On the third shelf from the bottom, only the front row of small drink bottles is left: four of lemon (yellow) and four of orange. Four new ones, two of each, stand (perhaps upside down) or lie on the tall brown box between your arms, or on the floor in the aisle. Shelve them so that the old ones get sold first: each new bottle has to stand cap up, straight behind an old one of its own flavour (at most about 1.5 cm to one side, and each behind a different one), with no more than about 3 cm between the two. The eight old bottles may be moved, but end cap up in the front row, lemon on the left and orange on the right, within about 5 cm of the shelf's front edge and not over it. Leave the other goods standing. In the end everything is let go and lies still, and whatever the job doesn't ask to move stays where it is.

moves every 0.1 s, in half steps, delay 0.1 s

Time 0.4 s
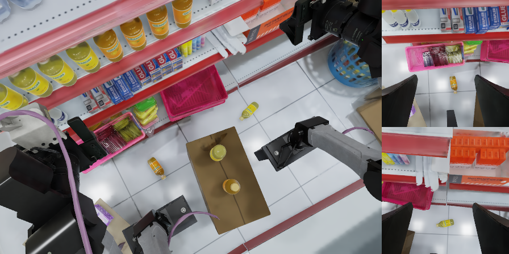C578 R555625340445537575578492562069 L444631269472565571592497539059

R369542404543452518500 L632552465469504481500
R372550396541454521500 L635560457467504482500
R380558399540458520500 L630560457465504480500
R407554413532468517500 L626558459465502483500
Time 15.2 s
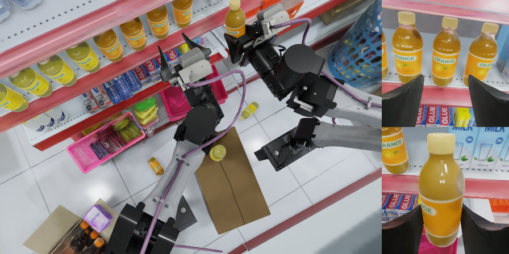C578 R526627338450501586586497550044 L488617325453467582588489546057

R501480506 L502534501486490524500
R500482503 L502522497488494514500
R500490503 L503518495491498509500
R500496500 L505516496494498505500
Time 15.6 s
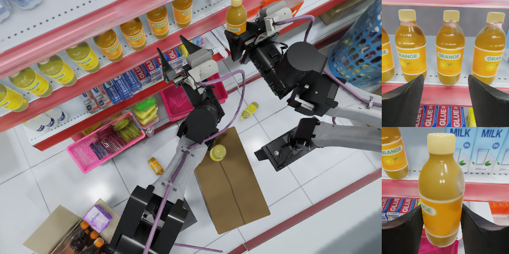C578 R526625339450499587587498550044 L487619325453466581587497550057

L505516496494498505500
L507512497
L504512501
L502510501
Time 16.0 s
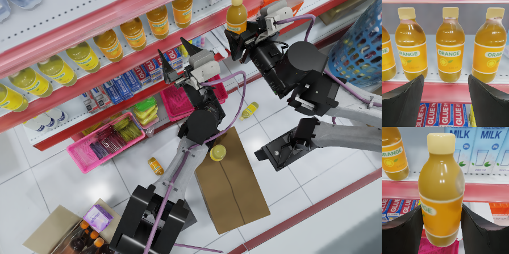C578 R526625339450499587587499550044 L488621325453467582586501550057

L500504500
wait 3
L494498515
L488494531
L479490558
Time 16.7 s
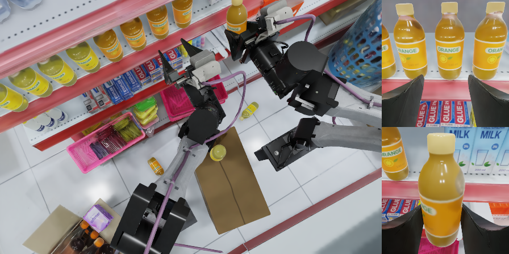C578 R526625339451499587587499549044 L488623326453469582586503551057

L464478580507502497500
L462468579512506496500
L470470571512508496500
L483470556511510495500
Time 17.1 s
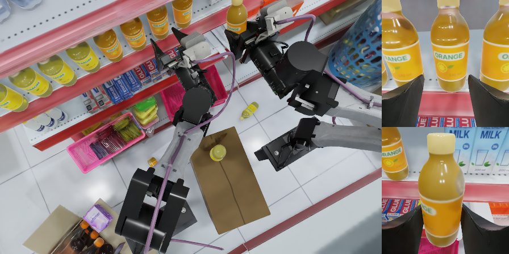C578 R526625339451499587587499549044 L481624337451469582585505553057

L487470547511508495500
L494470530511508495500
L498472520509506497500
L500474514509506497500
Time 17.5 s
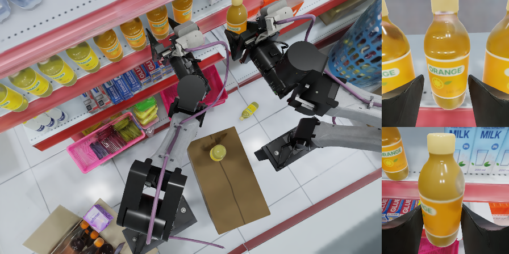C578 R526625339451499587587499549044 L480624341452469582586504551057

L498476513508504496500
L498476510508504496500
L498474510508504496500
L497480508507504497500
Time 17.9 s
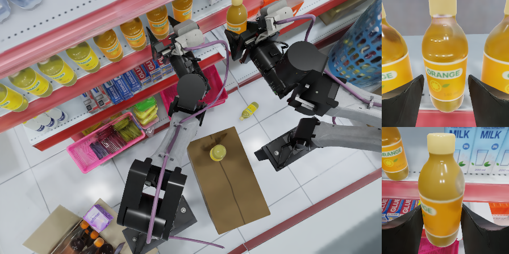C578 R526625339451499587587499549044 L480622342453468582586502550057

L498488506
L500494503
hold
hold
